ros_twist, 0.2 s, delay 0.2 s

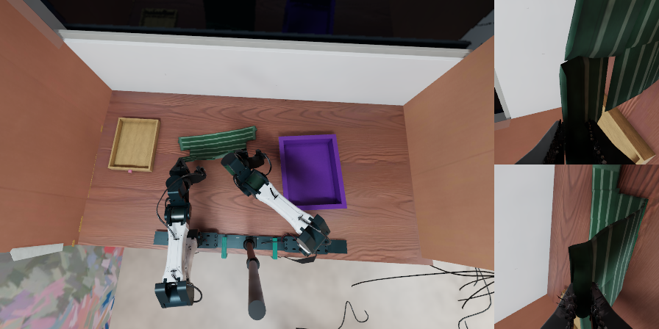R 369 68 234, 74 16 -66, -63 -18 -75, 11. L 318 304 231, 90 20 -40, -39 -10 -92, 13. Camera 73 19 1164, 26 1 -97, 4 -100 0

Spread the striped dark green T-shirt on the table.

right_twist: {linear: {x: -0.089, y: -0.024, z: -0.089}, angular: {x: -0.05, y: 0.05, z: 0.13}}
right_gripper: {position: 0.000}
left_twist: {linear: {x: -0.076, y: -0.011, z: -0.084}, angular: {x: -0.02, y: 0.10, z: 0.02}}
left_gripper: {position: 0.000}
